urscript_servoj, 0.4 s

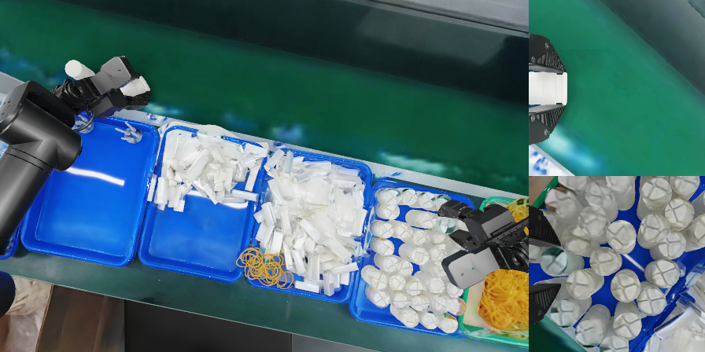R joints -7 -90 23 -72 8 -42 68, 346 -589 132, 1 0 -100, 89 46 0, 45. L joints -71 10 -84 -29 27 29 -36, 676 112 24, 39 -22 -90, -85 -47 -25, 39. Camera 424 -180 920, 3 -1 -100, -1 -100 1
servoj([-0.1207, -1.5765, 0.4090, -1.2595, 0.1462, -0.7342, 1.1884]) # right
rq_move(148) # right
servoj([-1.2428, 0.1704, -1.4582, -0.5086, 0.4677, 0.5123, -0.6266]) # left
rq_move(162) # left

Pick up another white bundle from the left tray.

servoj([-0.1141, -1.6070, 0.4154, -1.2723, 0.1135, -0.7351, 1.1896]) # right
rq_move(146) # right
servoj([-1.2571, 0.1998, -1.4552, -0.5879, 0.4809, 0.5687, -0.6126]) # left
rq_move(199) # left
